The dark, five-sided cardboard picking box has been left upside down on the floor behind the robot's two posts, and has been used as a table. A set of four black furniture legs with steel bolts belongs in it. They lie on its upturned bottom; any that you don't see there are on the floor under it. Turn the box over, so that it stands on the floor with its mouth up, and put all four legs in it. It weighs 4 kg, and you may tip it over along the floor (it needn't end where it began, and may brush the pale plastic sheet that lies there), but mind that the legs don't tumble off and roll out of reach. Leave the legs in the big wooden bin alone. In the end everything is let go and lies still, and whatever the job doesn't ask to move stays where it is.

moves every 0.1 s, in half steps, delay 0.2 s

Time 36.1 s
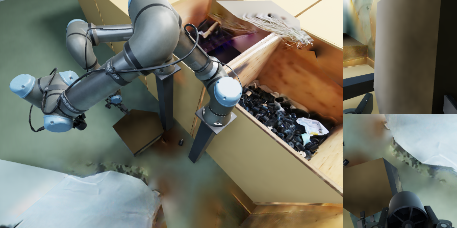C559 R383677342508600500411507456047 L410784414557567451450575544088

L520488475
L520488475
L520486475
L515490483
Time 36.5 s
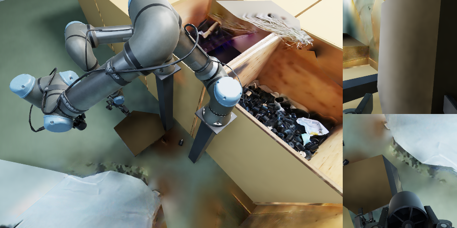C559 R383677342508600500411507456047 L414782410557567451450575544088

L512492482
L513492480
L519490473
L523490476
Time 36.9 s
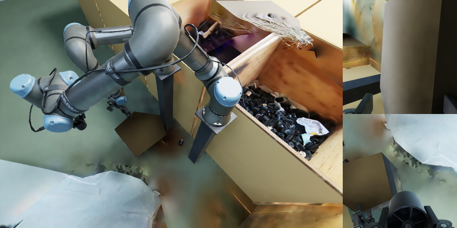C559 R383677342508600500411507456047 L417781406557567451450575544088

L523490476
L523492476
L521492477
L515496483
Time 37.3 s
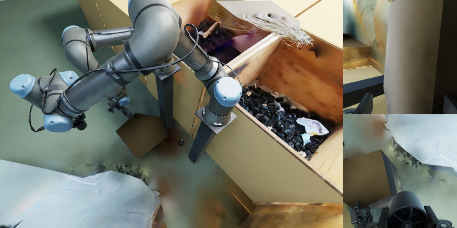C559 R383677342508600500411507456047 L420779402556567451449575544088

L514496486
L514496486
L516496485
L514496486
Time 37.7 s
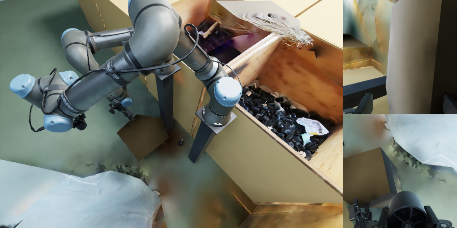C559 R383677342508600500411507456047 L423778399556567451450575544088

L513498489
L513496489
L511498489
L511498489
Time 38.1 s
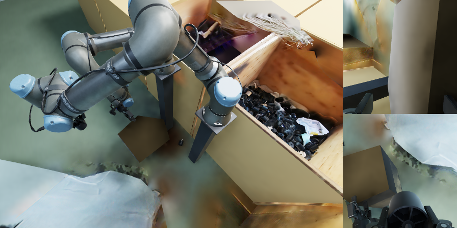C559 R383677342508600500411507456047 L425777396556567451450575544088

L510498492
L510498494
L507498495
L508496493501500502462
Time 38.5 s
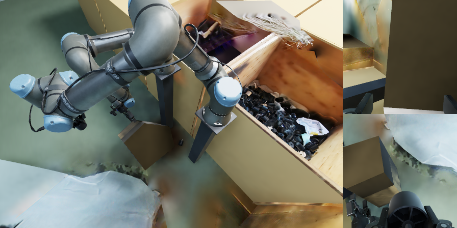C559 R383677342508600500411507456047 L426777395556567451450575544088

L509490490501500502462
L509486490500498500464
L505482491500498500479
L502488495500500500494
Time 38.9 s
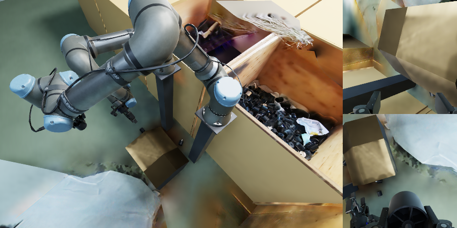C559 R383677342508600500411507456047 L428776393556567452449574544064

L501494497
hold
hold
hold
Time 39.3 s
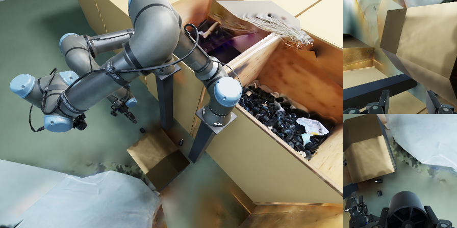C559 R383677342508600500411507456047 L428774392556567452449574544050

L500502500
L499512498499498498500
L497526497500496494500
L497542497499494492500
L497554497497494488500
L496564495497494486500
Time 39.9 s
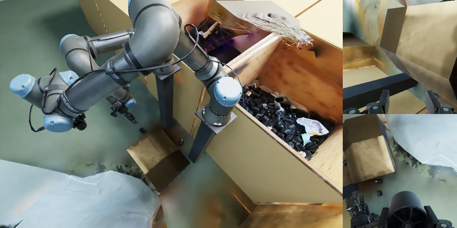C559 R383677342508600500411507456047 L428777392558566452450575543050

L495572493496494484500
L495578493495494483500
L498582494495492481500
L496584495494492479500
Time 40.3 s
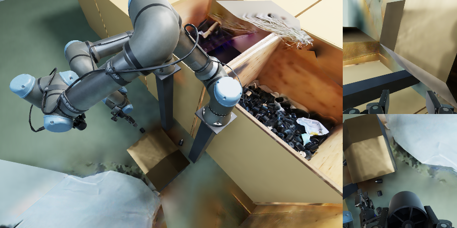C559 R383677342508600500411507456047 L427788391566559454455580539050

L499582496494494479500
L499580496491496478500
L501576497491496478500
L499572498489498477500
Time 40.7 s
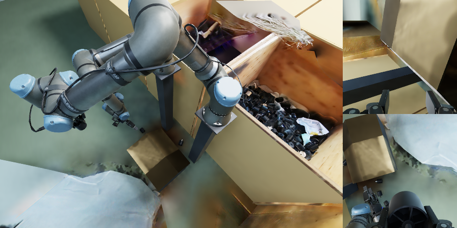C559 R383677342508600500411507456047 L427804390575548455465587534050

L501566497489500477500
L501560497489502477500
L502552499491502478500
L503546501489504478500
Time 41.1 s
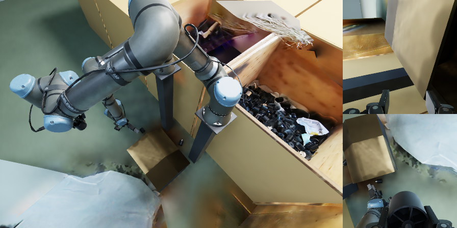C559 R383677342508600500411507456047 L427816390581533453478593528050

L503538501490504480500
L505532502490506480500
L505524502493506483500
L505520502492508484500
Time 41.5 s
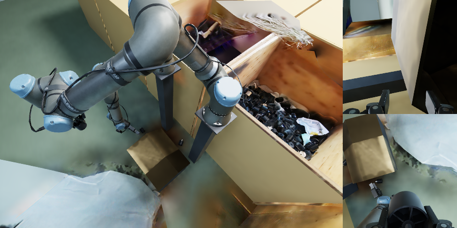C559 R383677342508600500411507456047 L427825389584519449491597522050

L504514500492506486500
L503512501493506488500
L503508503496506491500
L503506503497506493500
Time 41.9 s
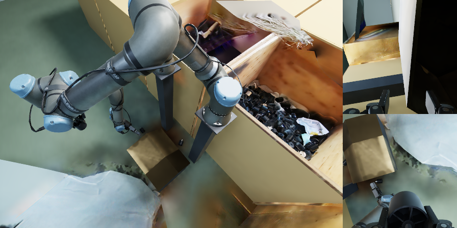C559 R383677342508600500411507456047 L428828390583508445502598518050

L503502501498504494500
hold
hold
hold
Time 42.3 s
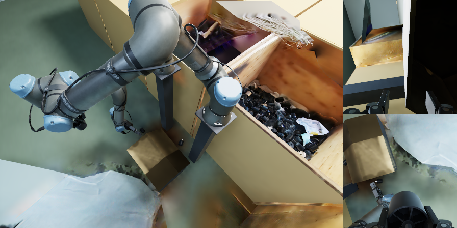C559 R383677342508600500411507456047 L428829390582503442507599516050

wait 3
L510502492
L518502484499502498500
L525502477
L517502483
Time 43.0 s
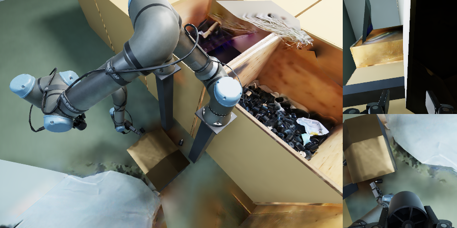C559 R383677342508600500411507456047 L429829389581503442508599515050

L519502482500498500490
L515502479498500501490
L522502474500500500490
L519502473
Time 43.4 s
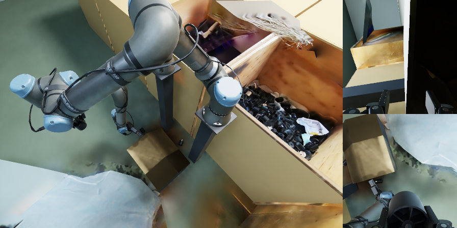C559 R383677342508600500411507456047 L433829386581502442508598515045

L522500474
L519500473498498501484
L519500473498498501484
L519500473498500501485
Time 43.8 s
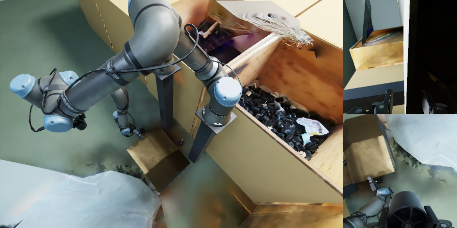C559 R383677342508600500411507456047 L437830382581502441509598515040

L522502474
L515500479
L510494481501498502500
L510486487503500503500
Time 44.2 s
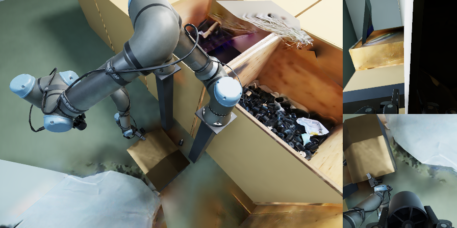C559 R383677342508600500411507456047 L441830377581502441508599515024

L510480481506500504500
L510478481506500504500
L511476479506498504500
L513474480504500505500
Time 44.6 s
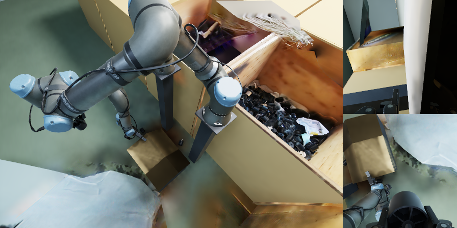C559 R383677342508600500411507456047 L443828375581504441507598517024

L515472477505500507500
L514472475505500507500
L516472474507500506500
L515470473507500506500
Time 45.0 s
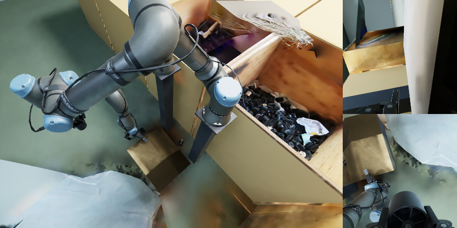C559 R383677342508600500411507456047 L446824372581509442503598520025

L517470472507500506500
L519470471507500506500
L518470469507500506500
L520470469507500508500
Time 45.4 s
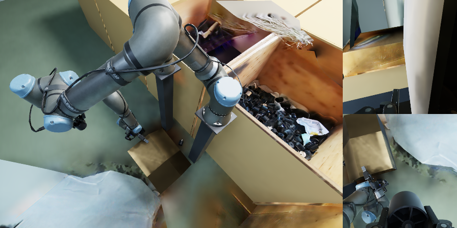C559 R383677342508600500411507456047 L450819368580515442500597524025

L520470469507500508500
L522470468507500508500
L524470469509500505500
L529472469509500507500
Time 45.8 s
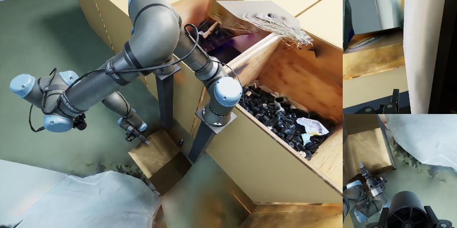C559 R383677342508600500411507456047 L454814363579521443495596529025

L533470463509500507500
L537468462510500509500
L532472466509500507500
L524480473509500505500
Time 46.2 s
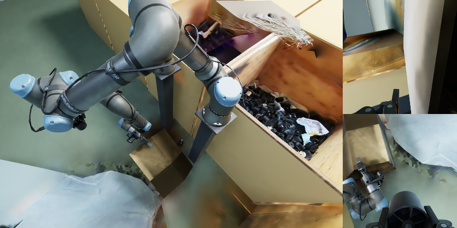C559 R383677342508600500411507456047 L459809356578528444491594534025

L518484476506500504500
L518482474504498505500
L515484479504498505500
L513484480504500505500
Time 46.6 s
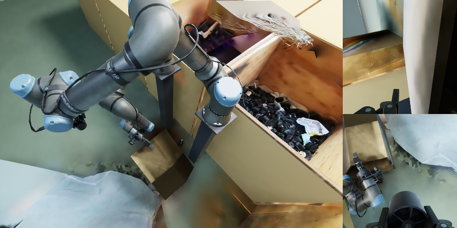C559 R383677342508600500411507456047 L463805352577533446488591539025

L515486477504500505500
L518484474504500505500
L519484473504500505500
L519484473505500507500
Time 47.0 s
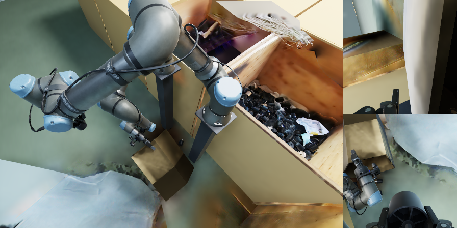C559 R383677342508600500411507456047 L466803349576537447485590542025

L519484473507500506500
L518484474507500506500
L512488482
L512488482
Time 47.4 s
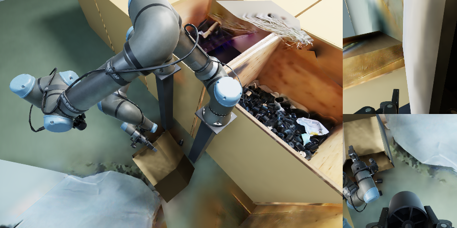C559 R383677342508600500411507456047 L470801345575542449482587545025

L515488479503498503500
L519486473504498505500
L519486471505500507500
L519486473504500505500
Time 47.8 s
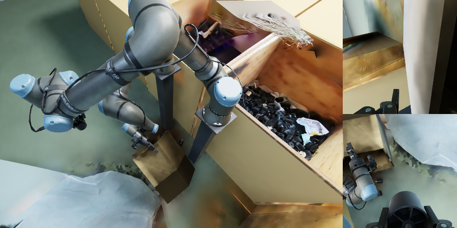C559 R383677342508600500411507456047 L473799342574545450480586547025

L519486473506500504500
L519486473506500504500
L519486473505500507500
L521486472505500507500
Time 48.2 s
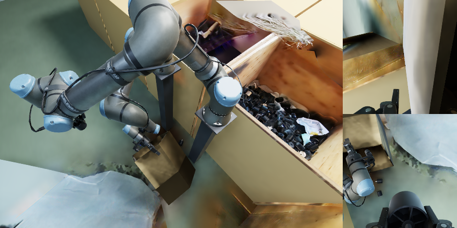C559 R383677342508600500411507456047 L476797337573549452478584550025

L521486472504500505500
L519488473506500504500
L520488475506500504500
L520488475507498506500
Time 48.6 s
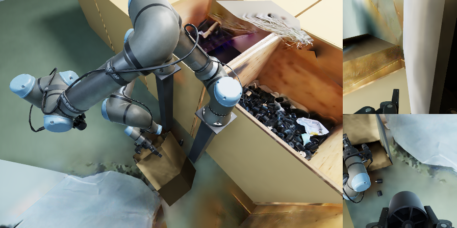C559 R383677342508600500411507456047 L480795333571553453475581553025

L520488475504500505500
L519488473504500505500
L519490473504500505500
L521490472506498504500
